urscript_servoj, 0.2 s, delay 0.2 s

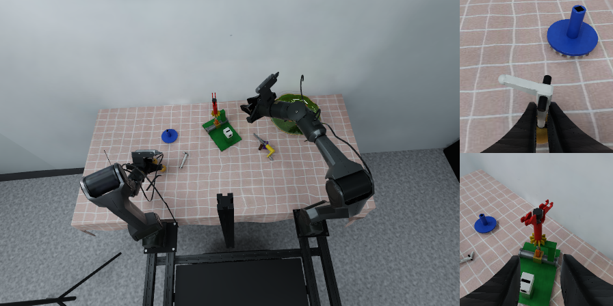R joints 15 80 -67 51 34 -62, 372 -87 304, 60 62 -50, 72 -69 0, 32. L joints 25 96 -14 38 -45 -13, 310 332 64, 80 -9 -59, -11 -99 0, 7. Camera -187 8 1011, 46 -2 -89, -8 -100 -2
servoj([0.2535, 1.4032, -1.1620, 0.8981, 0.5885, -1.0808]) # right
rq_move(174) # right
servoj([0.4360, 1.6799, -0.2412, 0.6629, -0.7901, -0.2335]) # left
rq_move(237) # left

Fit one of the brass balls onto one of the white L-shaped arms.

rq_move(173) # right
servoj([0.4324, 1.6985, -0.2353, 0.6413, -0.8032, -0.2111]) # left
rq_move(255) # left
